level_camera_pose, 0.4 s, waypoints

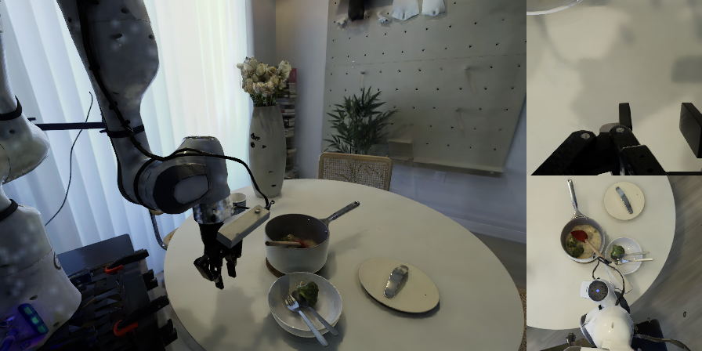R -101 449 489, 9 99 -5, -57 1 -82, 36. Camera 559, -1 35 94, 100 2 0
R475612372509599495443501418036

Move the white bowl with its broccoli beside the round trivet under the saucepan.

R500610354530595510423530443036
